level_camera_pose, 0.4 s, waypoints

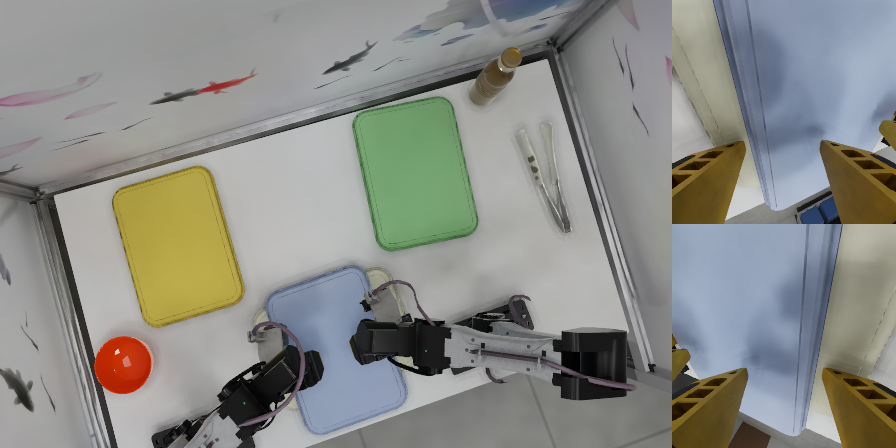R 84 1171 -147, -32 94 -12, 89 34 31, 74. L -80 1171 -204, 32 94 10, 89 -34 30, 73. Camera 1212, 0 100 7, 100 0 0
R521793213468594488589534531074 L480793199532594510589466530073

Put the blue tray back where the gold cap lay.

R516790212464592486587539531073 L484790201537593510588462529073
